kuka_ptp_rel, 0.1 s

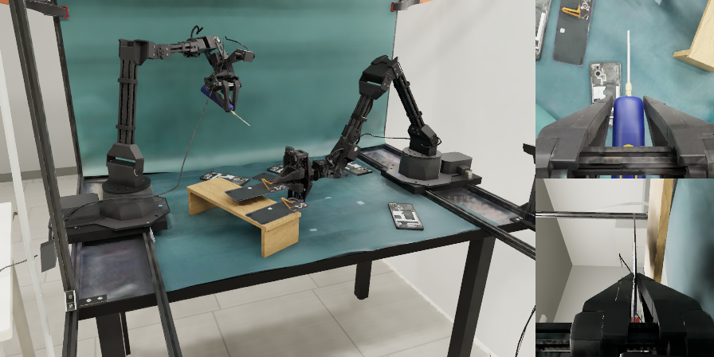R joints 5 35 31 -7 -67 93, -80 83 108, -22 98 3, 1 3 -100, 2. L joints 43 13 -13 -24 98 86, 214 125 259, -38 -17 -91, -69 71 16, 27. Camera -1128 477 553, 88 -31 -36, -33 -94 1

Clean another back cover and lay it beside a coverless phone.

R: PTP_REL {A1 1.71, A2 -0.38, A3 0.74, A4 6.14, A5 -0.36, A6 -2.45}
R: GRIP(0.0)
L: PTP_REL {A1 -0.01, A2 -0.01, A3 -0.04, A4 -0.01, A5 0.07, A6 -0.04}
L: GRIP(0.0)
